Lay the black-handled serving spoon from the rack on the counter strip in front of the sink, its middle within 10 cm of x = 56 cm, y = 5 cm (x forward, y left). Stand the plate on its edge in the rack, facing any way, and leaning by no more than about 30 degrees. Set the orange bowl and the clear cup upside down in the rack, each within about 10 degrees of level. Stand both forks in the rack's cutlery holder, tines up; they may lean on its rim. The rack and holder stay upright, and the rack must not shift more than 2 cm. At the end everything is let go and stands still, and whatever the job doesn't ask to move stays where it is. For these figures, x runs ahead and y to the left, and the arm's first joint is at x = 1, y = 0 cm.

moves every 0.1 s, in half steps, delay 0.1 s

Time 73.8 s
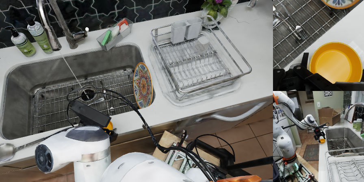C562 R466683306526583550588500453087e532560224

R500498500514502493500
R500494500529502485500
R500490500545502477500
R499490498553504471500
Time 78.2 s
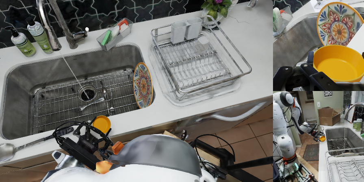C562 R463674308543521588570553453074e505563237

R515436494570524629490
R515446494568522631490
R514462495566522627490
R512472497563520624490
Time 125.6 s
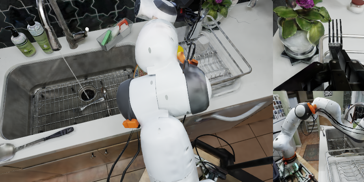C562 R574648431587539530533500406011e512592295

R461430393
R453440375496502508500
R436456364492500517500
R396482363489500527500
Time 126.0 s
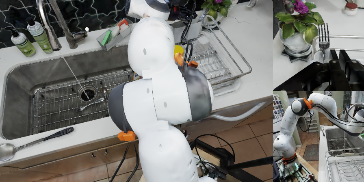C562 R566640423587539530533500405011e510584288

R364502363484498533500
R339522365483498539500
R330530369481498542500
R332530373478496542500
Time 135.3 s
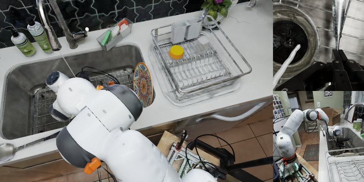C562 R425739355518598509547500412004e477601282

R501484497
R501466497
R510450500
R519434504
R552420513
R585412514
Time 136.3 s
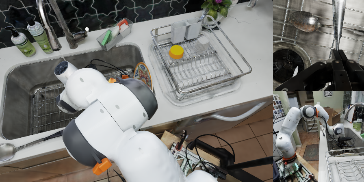C562 R442727360521597508543498410004e486591281

R588334498503558505495
R560316488502582506495
R532300480502602506495
R518294480503612508495
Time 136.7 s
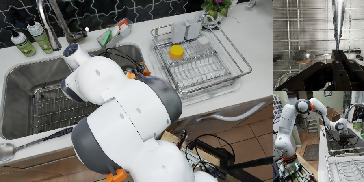C562 R457707363524597503515499401004e495580276

R512292489505618507495
R511296495506620508495
R527308508515620511495
R541318518525620512495
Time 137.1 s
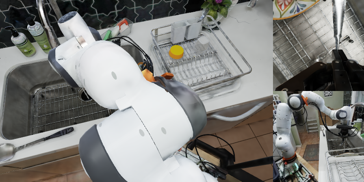C562 R462678363522597492458502409004e502573268

R569338533541614513495
R590354540552610515495
R613374548564600512495
R628392553574594509495
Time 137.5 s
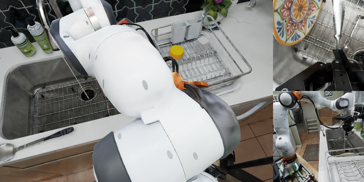C562 R474654371517599501415515449004e511567261

R633404552579588509495
R633410549582586509495
R633412549583584511495
R633412552583582511495
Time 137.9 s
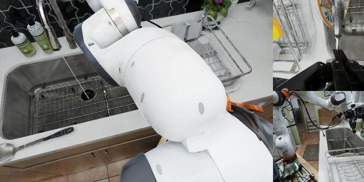C562 R496639383527591531404528502004e521562252

R633418556580580511495
R633424564576578508495
R633436576568574504495
R633448588559572501495
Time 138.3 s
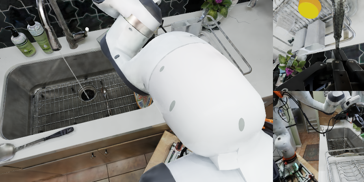C562 R519626393546574549416518552004e525561248

R630462607547570497495
R630476622536568492495
R619488627525562490495
R606494629516556489495
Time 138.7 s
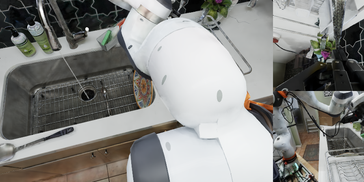C562 R541621404565562544441504580004e522564258

R585498616512546489495
R567498604508538494495
R544496581508528497495
R528492566507522500495
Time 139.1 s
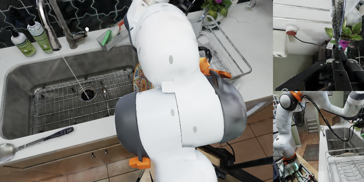C562 R557622418578555530462503592004e515574277

R511488544506512501495
R498486528502506503495
R490486517
R487486509502500506495
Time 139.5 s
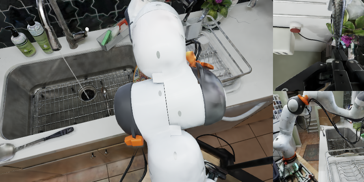C562 R561622423581552525469502595004e514582286

R487488506502498506495
R489490505500498507495
R491492504
R492494503
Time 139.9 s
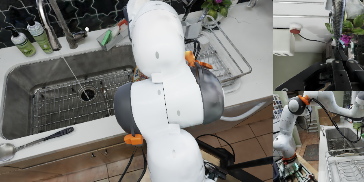C562 R560621424580554526470500595004e513582287

R495498503
R497500502
hold
hold
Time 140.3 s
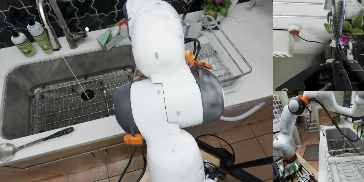C562 R560620424580555526469501595004e513582287

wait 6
R497520499
R496538498
R493558497
R492572496
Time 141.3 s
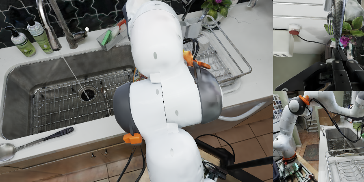C562 R559622425580554525469502595004e513583287

R492578496
R494578495
R494574495
R495572493506500498495
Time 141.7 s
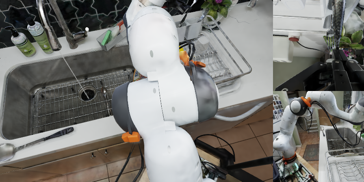C562 R558633425579556525469503595004e512584288

R495568493506500498495
R495568493506500498495
R495558493505500497495
R498548494507500495495
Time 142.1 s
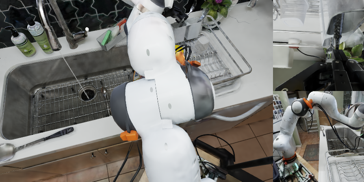C562 R557644424579556524469503595004e511586290

R499530496507498495495
R502516496507498495495
R502504496506498498495
R502500496506498498495
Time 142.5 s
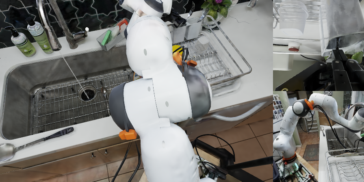C562 R556648424579556524469503595004e510587290

R502500496506500498514
R501500494506500498507
R501502494503500498506
R500502493
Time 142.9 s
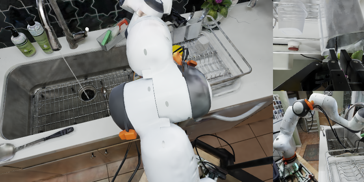C562 R557648424580555525469501595012e510587290

R500500493
R498498494
R499496496
hold
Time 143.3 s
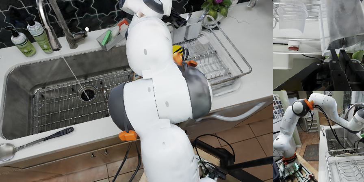C562 R557649424580554526469501595011e510586290

hold
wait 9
R482488495
R464476491
R450458476
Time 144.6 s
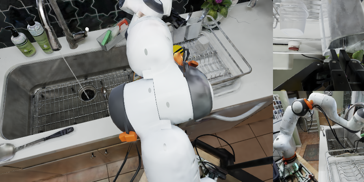C562 R556648423580554526469501595011e510585289

R443444459
R454430432500502500500
R468426408498500501500
R470440389495488506500
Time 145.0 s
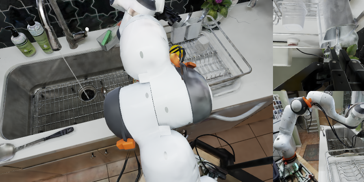C562 R548641420580554528467500594011e509582284

R468456376491476511500
R449484370482452520507
R430508371475432527507
R418526367470418530509
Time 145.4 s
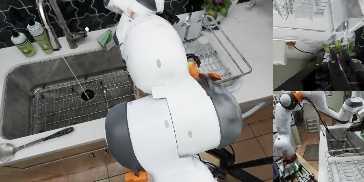C562 R541634409573558536454502589016e514570269

R414536365465410531500
R412548364462406526507
R410558365457408525500
R418570374453414516506
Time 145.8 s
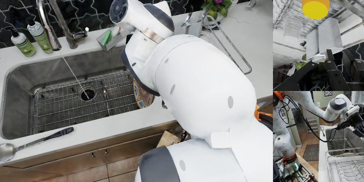C562 R528639394545573551420508560024e526561249

R426576386450418508500
R436584400449426496500
R442590412448430487500
R453584428453440484500
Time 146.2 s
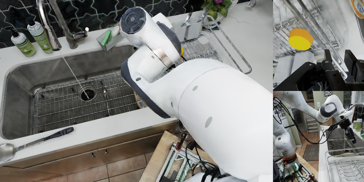C562 R517649378524586545403517519028e533560239

R464578437457450483500
R475558454465464488500
R485546467472474490500
R495528482481486494500
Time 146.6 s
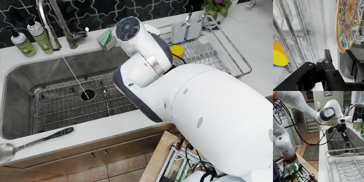C562 R510660369521591535404526490028e533560240

R502516489486494497500
R505508494490500500500
R507506495491502501500
R505504497491502501500
